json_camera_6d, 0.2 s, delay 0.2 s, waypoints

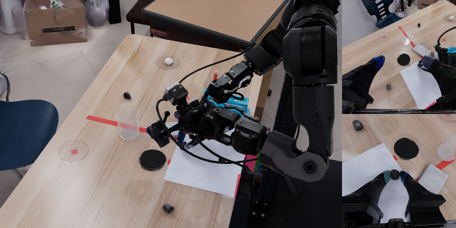R 36 95 1189, -55 83 11, -66 -52 55, 23. L -21 23 1027, -62 2 79, 72 -40 57, 91. Camera 912, 1 -73 -68
{"right": {"position": [0.036, 0.095, 1.189], "rotation": [-0.508, -0.228, -0.831, -0.660, -0.517, 0.545], "gripper": 0.023}, "left": {"position": [-0.021, 0.023, 1.027], "rotation": [-0.328, -0.915, -0.235, 0.715, -0.403, 0.571], "gripper": 0.091}}

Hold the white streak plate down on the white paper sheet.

{"right": {"position": [0.078, 0.060, 1.171], "rotation": [-0.516, -0.253, -0.818, -0.637, -0.526, 0.564], "gripper": 0.000}, "left": {"position": [-0.021, 0.023, 1.038], "rotation": [-0.323, -0.916, -0.237, 0.716, -0.400, 0.572], "gripper": 0.093}}
